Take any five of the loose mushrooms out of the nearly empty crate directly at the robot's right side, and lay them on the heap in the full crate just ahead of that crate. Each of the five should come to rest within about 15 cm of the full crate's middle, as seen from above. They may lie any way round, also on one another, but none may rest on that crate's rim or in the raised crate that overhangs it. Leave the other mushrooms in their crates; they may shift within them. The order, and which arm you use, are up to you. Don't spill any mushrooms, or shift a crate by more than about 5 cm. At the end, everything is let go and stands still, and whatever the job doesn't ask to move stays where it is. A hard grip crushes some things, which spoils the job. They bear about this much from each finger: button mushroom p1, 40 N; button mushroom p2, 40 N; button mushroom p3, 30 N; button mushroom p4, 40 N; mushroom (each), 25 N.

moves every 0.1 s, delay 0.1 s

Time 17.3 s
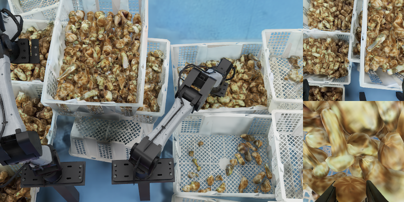C563 R574887455518595525592494461030 L403736407496587549600501505098

R501498500
R501498500
R501498500
R501498500
R501499501
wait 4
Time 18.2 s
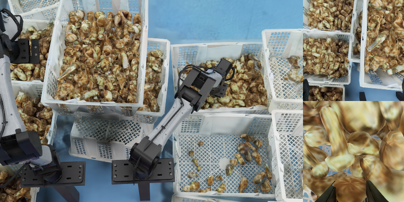C563 R574888455518595525592493461030 L403736407496587549600501505098

R500500500500500500518
R500500500500500500518
R500500500500500500509
hold
hold
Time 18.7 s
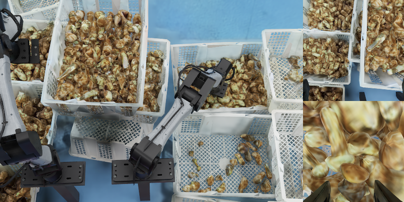C563 R574887455518595525592493461047 L403736407496587549600501505098

hold
R501488501
R503477503501500499500
R501463498500500500500
R502447497501499500500
R507432494501499499500
R510427487501499499500
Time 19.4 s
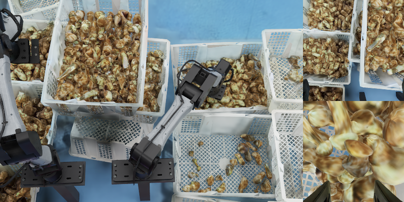C563 R570883450514597519592494461047 L403736407496587549600501505098

R510438478501499499505
R510452468499499501505
R511464463498499501500
R510469462498499501500
R509470463499498501500
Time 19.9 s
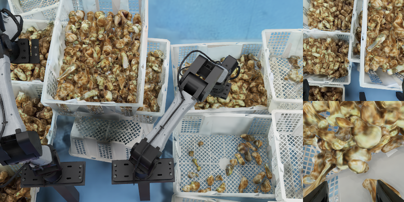C563 R571866440513598515592494462051 L403736407496587549600501505098

R510470464500498501500
R512473464500498501500
R511476463500498501500
R510480462500497502500
R509483462500497502500
